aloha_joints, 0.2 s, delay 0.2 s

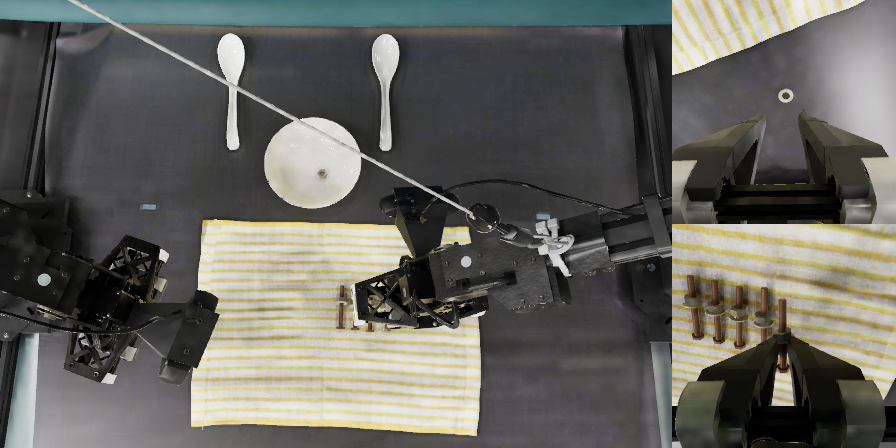R joints 8 15 20 0 47 92, -59 -73 40, -2 12 -99, 10 -99 -12, 4. L joints -19 -14 47 -1 57 0, -78 249 70, -1 0 -100, -95 32 1, 24. Camera -162 6 797, 27 1 -96, 2 -100 -1
[-0.326, -0.238, 0.818, -0.009, 0.988, 0.003, 0.40, 0.139, 0.264, 0.356, 0.007, 0.824, 1.604, 0.07]

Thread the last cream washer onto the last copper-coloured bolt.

[-0.349, -0.224, 0.880, -0.009, 0.910, 0.010, 0.41, 0.149, 0.346, 0.270, -0.001, 0.930, 1.712, 0.00]
